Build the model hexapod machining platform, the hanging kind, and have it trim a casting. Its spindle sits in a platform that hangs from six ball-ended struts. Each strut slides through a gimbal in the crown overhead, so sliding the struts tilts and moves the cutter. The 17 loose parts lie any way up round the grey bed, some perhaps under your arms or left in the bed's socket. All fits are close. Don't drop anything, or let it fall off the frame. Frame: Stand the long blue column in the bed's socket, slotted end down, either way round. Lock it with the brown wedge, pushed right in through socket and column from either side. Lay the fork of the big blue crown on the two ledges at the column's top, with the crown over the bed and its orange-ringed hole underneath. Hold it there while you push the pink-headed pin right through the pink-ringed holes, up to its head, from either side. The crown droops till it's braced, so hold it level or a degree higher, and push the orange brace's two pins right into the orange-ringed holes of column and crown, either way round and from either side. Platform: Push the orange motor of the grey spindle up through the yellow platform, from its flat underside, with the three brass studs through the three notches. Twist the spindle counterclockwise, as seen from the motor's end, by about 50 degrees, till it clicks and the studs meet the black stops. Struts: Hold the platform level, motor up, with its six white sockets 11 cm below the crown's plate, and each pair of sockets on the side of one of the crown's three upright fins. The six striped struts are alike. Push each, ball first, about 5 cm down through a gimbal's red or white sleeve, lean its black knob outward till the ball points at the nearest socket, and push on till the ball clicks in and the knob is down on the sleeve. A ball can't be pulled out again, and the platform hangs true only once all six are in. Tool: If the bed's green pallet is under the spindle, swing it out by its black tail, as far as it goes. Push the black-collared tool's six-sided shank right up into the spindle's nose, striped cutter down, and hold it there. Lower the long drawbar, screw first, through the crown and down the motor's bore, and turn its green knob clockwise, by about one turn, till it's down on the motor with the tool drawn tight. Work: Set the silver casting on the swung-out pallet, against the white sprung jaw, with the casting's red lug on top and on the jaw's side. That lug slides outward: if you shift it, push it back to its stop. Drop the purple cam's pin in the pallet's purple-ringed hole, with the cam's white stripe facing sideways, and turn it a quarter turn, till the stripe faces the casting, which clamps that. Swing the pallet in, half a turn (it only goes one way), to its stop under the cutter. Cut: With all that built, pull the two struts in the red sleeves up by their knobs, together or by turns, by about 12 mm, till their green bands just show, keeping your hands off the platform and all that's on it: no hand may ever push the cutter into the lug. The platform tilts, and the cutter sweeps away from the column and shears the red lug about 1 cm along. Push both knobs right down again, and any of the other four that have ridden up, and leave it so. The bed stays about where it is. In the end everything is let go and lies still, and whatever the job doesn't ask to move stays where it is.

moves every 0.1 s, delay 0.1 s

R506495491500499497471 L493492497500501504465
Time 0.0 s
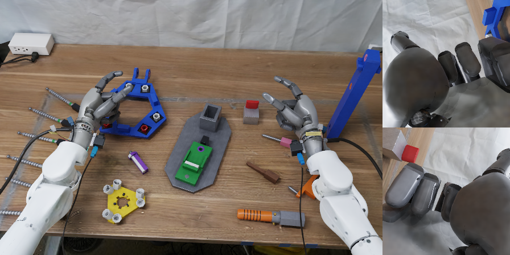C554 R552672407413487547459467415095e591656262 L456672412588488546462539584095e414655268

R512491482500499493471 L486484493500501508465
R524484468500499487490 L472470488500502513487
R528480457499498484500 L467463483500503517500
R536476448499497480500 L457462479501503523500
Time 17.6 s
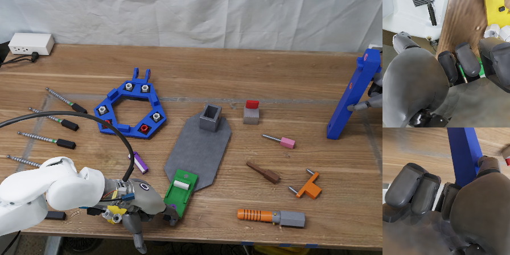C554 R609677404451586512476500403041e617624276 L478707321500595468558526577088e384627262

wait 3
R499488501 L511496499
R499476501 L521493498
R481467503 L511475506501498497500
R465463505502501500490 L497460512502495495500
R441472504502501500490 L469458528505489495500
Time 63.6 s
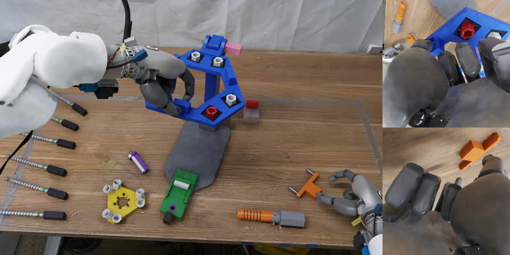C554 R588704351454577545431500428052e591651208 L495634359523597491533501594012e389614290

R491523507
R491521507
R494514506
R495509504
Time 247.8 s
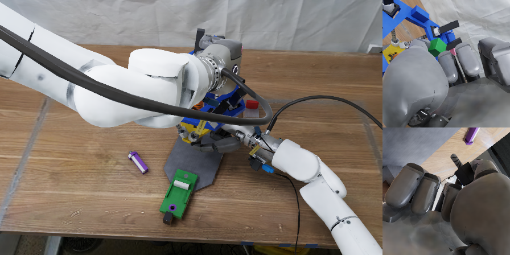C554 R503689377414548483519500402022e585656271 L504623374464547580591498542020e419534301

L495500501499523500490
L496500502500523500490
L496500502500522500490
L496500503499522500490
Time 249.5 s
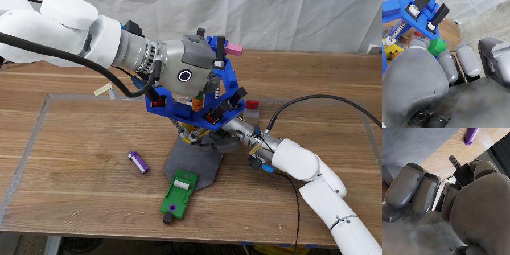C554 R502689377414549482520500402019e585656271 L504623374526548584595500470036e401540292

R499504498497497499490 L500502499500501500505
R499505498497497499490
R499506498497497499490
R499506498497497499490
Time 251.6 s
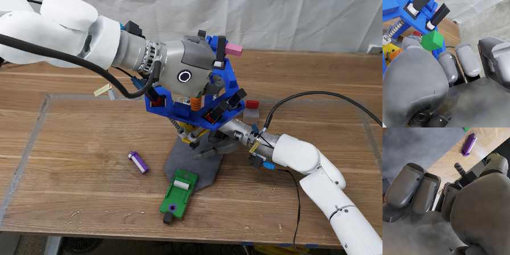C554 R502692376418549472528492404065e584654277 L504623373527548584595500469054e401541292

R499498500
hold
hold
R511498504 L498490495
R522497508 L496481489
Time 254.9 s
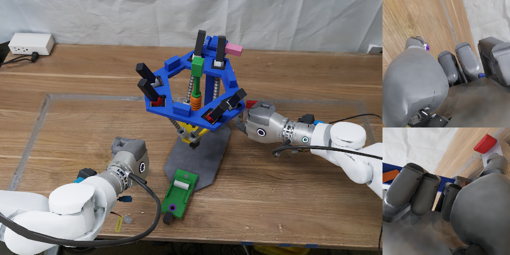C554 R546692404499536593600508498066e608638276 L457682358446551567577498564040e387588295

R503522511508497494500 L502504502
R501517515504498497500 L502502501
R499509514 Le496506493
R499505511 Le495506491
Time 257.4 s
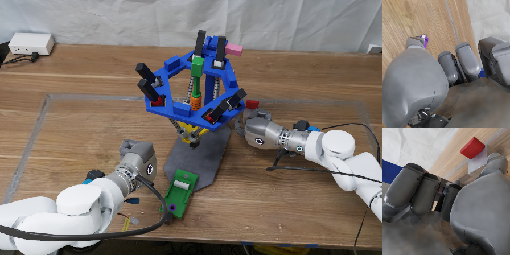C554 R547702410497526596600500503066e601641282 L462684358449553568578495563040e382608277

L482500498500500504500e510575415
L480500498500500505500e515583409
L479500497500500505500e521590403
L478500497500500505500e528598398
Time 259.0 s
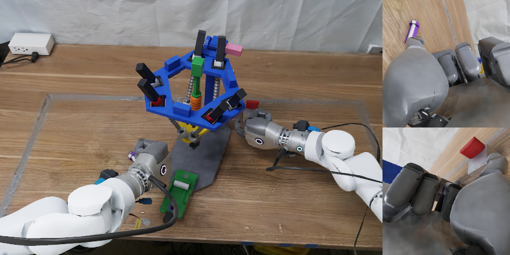C554 R547702409497526596600500503066e601641282 L472683359456554572581491557040e385626267

L440507496498492509500e525552421
L434509495497491509500e521544425
L431512495497490510500e518536429
L429513494496490510500e514529435
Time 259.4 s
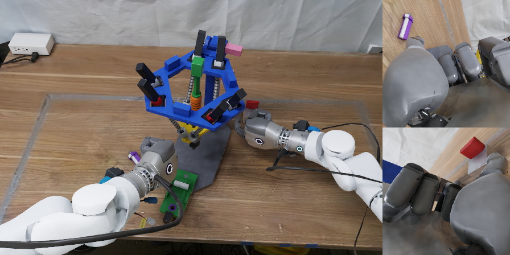C554 R547702409497526596600500503066e601641282 L476681359458553573582489556040e388633262

L430514494496490510500e511522441
L432515493496491510500e507515448
L436515492496492510500
L442514492497493510500
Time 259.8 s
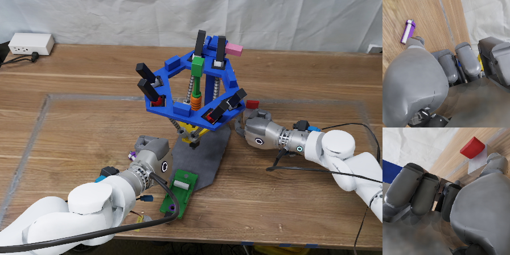C554 R547702409497526596600500503066e601641282 L469682359454554570579490560040e392640254

L457509494498496509500e502504472
L471506494498499507500e505508476
L469507494498499507500
L467506495499499508500
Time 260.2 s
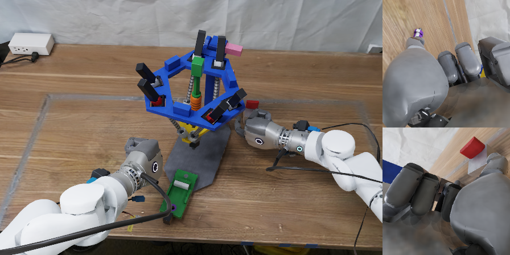C554 R547702409497526596600500503066e601641282 L466683359452554569578491562040e393642249

L468507493498499509500
L477505496499499506500
L486500500500499503500
L491499500
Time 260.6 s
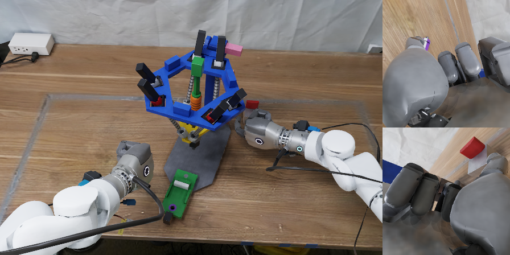C554 R547702409497526596600500503066e601641282 L459684358448552568578497562040e391640247

L494499500
L497500500
hold
hold
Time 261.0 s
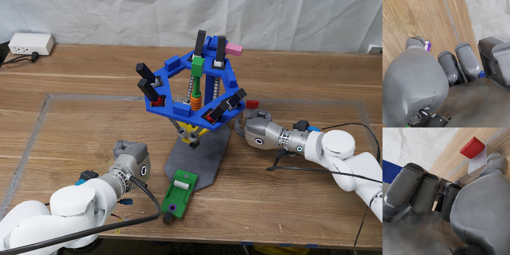C554 R547702409497526596600500503066e599641283 L458684358447552568578498563040e392641247

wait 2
R500506508501501500500 L507506502
R501513516501502500500 L514513503
R499515519 L528525504
R499513519 L535532506
R499507515 L535535507
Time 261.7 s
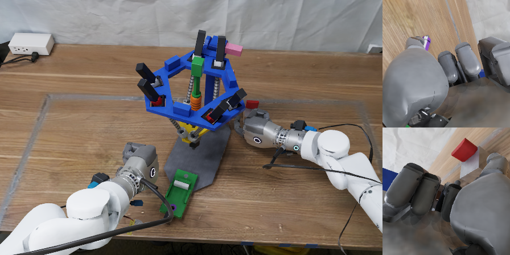C554 R547707415498526597600500502066e594642287 L464690360446550568578497563040e397646249

R500505510 L529534508
R499502505 L514527509
R500501502 L503521509
R500500501500500500460 L496513508
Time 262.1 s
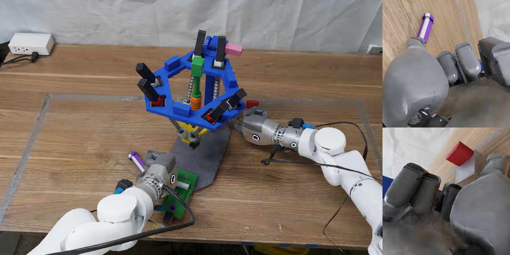C554 R547709418499526597600500502066e589642292 L472702363447552568578498562040e405652252

R500500501500500500460 L497508506
R500500500500500500460 L499504503
R500500500500500500462 L500502502
R500500500500501500462
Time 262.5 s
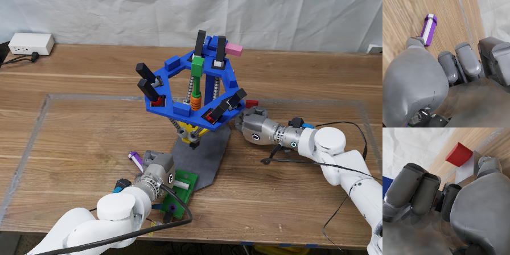C554 R547709418498526597600500502042e588641292 L471705365447552567578498563040e405652253

R500500500500501500462
hold
R502500500
hold
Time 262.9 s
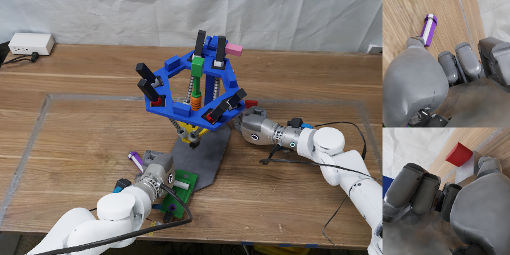C554 R547709418499526597600500501042e589642292 L471705365447551568578498563040e405653253

hold
hold
hold
L496507506
L491515512498500500500
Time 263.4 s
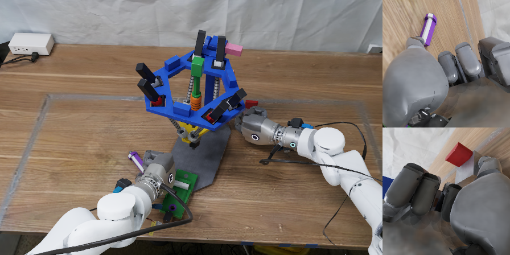C554 R547709418499526597600500501042e589642291 L471705366448552568578497562040e405653253

L488519513
L488517513
L491512509
L494508505
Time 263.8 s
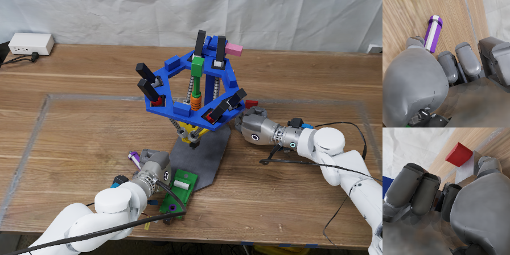C554 R547709418499526597600500501042e589642291 L467711370447553567578499562040e405653255

L498504502
L499502501
L500501500500500500460
L500501500500500500460
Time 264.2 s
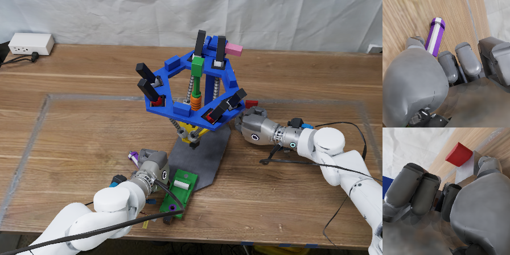C554 R547709418499526597600500501042e589642291 L466713371447553567578499563028e406653255

L500501500500500500487
L500501500499500500487
L500501500499500500487
hold
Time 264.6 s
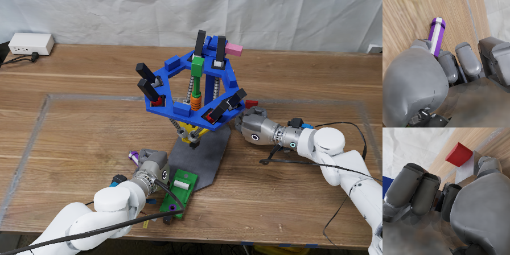C554 R547709418499526597600500501042e589642291 L467713372447553567578499563016e406653256

hold
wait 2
R503489499 L497490499
R505479498 L494479499
R505471481 L492468497497499494490
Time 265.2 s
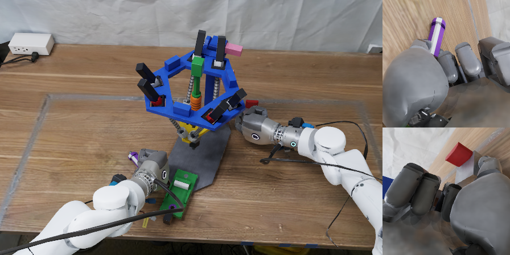C554 R547707418499526597600500501042e592641289 L466712371447554566578500563016e405652256

R503471464500501500490 L491463495493497488490
R499481441499501500490 L488466494490496485490
R496490429499502499490 L488472493489495483490
R489497424499503499490 L487478492488494482490
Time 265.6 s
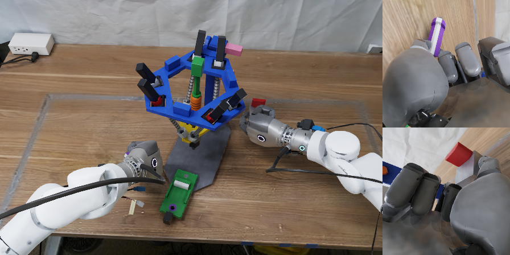C554 R548694401504525597600501496042e609638272 L465701365460575552575494566016e399647255

R483499424498503499490 L487480491487494482490
R473499427498502500490 L485482491486495482490
R467498431499503500490 L485483491486495482490
R459499435499503500490 L484485492486494482490
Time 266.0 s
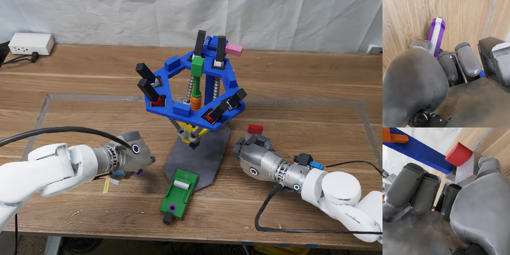C554 R542692378510525596600500490042e619633257 L464694359480592534570489571016e396644255

R454499437498503501490 L486486491485494482490
R445499445498504501490 L486487490485494482490
R439499452499504501490 L487487490485494482490
R430497462499504502490 L487488489485494482490
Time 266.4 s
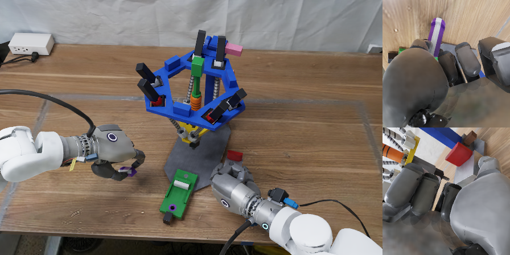C554 R522691355518525595598498482042e615639249 L461687353509599508560488579016e392641255

R428497468499504503490 L488490488485495482490
R434497480500503503490 L489491487484495482490
R443499489500503502490 L489492486484495482490
R462506497 L490494488486496485490
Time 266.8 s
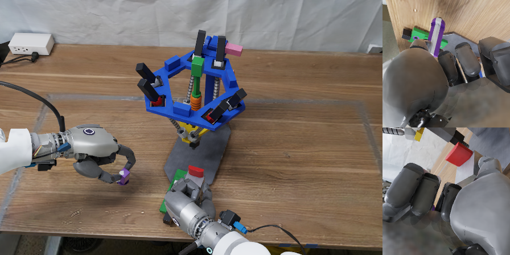C554 R501692347523526594597499476042e602652249 L459682348534594490553490584016e390638254

R473510498 L492497489488497487490
R488511500 L496499492492498491490
R494509500 L497500494494498494490
R497504500 L498500495495499496490
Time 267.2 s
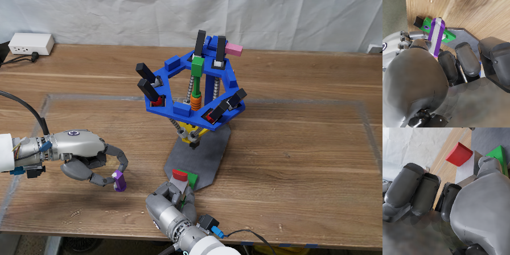C554 R493696347525527593597499475042e593658250 L457679344551583478548494588016e390637254

R497501499 L498501496497499497490
R497499499 L499501498
R497499499
R497500499
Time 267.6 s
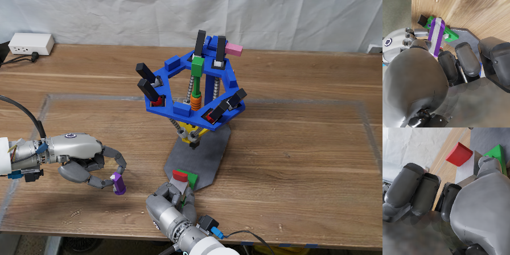C554 R493697347524527593597499475042e593658250 L456679343553581476547496588016e390637254

R498500500e501499505
Re501499505
hold
hold
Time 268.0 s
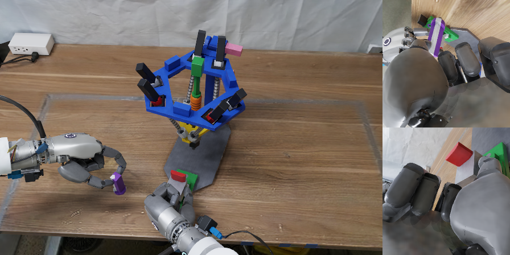C554 R492696347524526593597500475042e593658251 L456679343553581476547496588016e390637254

hold
R501503500
R501505501499499501490
R501505501
R501503501500498500490
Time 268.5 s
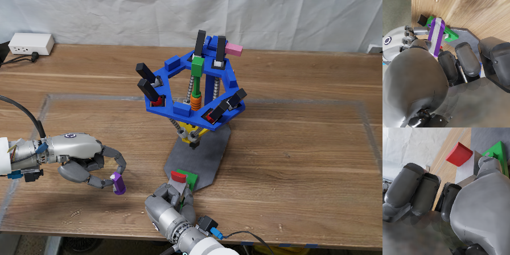C554 R492698347523527593597500476042e593657251 L456679343553581476547495588016e390637254

R501503502
R501504502
R501506501
R499506500
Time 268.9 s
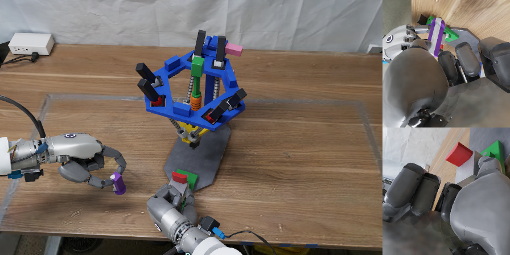C554 R493699347522527594597500477042e594657251 L456679343553581476547495588016e390637254

R499507500
R499507499
R499505501
R499503502
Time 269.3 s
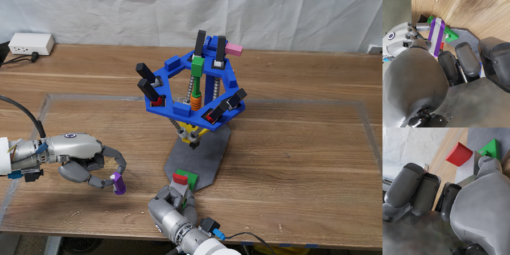C554 R493702348522527594597500477042e594657251 L456679343553581476547495588016e390637254

R500502502
R500501502
R500501502e501499506
R500500500
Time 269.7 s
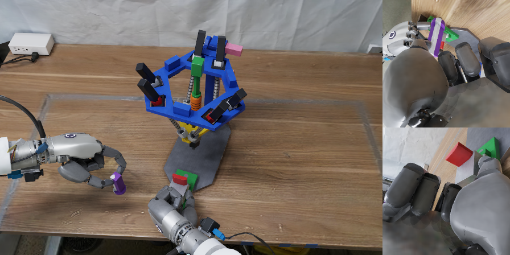C554 R493702348522527594597500478042e594657251 L456679343553581476547495588016e390637254

hold
hold
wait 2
R500500501500500500518
R500500501500500500518
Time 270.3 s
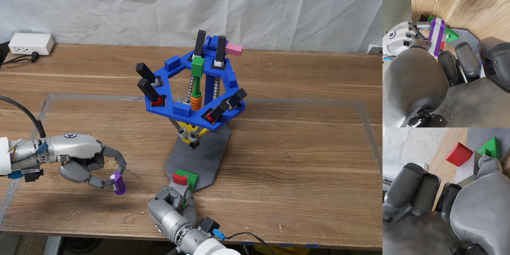C554 R493702348521527594597500478042e594657252 L456679343553581476547495588016e390637254

R500500500500500500516
hold
hold
hold
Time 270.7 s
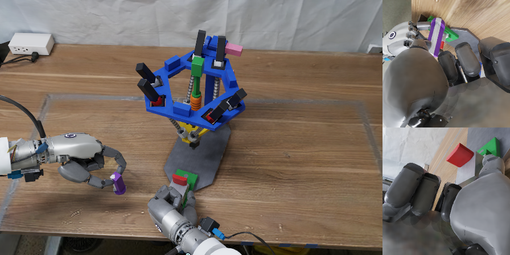C554 R493702348521527594597500478054e595656252 L456679343553581476547495588016e390638255

hold
R498493491 L509502498499504500490
R497485483 L517504497499507500490
R507474479497501502500 L531506497499511500490
R521469480494503503500 L540508496499514500490
R545468497492506505500 L549509495500518500490
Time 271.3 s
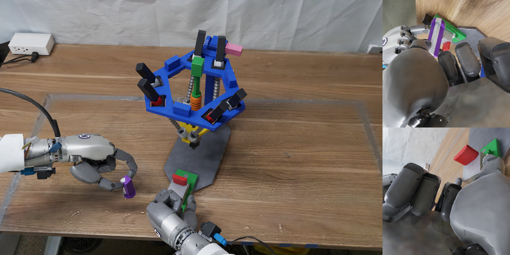C554 R494695342522530593597501476054e598654250 L464681342550581469556497583016e393640260

R561471510489507506500 L553510495500520500490
R571472519489508505500 L547509497499517500490
R571470521490508505500 L538508499499513500490
R560475518493507504500e541442503 L522511501500508500490
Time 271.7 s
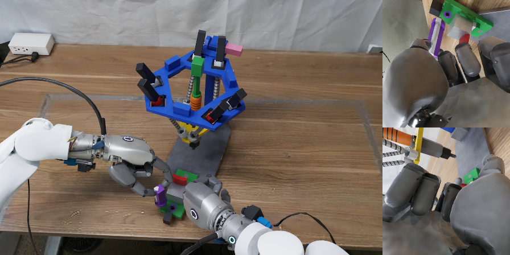C554 R516685344527549583594506467054e614641248 L483685339541580457574498567016e402645274

R550479515495505502500e532445502 L513515502500505500490
R535487508495503501500 L504513502
R528489507497502501500 L502508501
R517493504498501501500 L500504501
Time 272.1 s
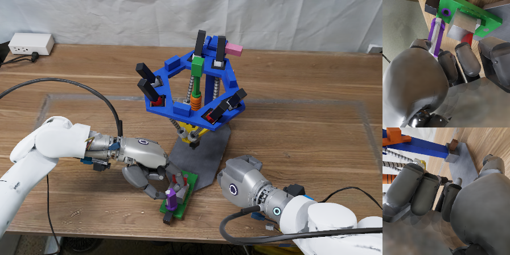C554 R534678348529558576591507460054e625622248 L487690339539580455578498563016e408646281

R512497503498501500500e500500490 L500503501e497496502
R505499501e496514487 Le496496502
R503499500 L499502499
hold
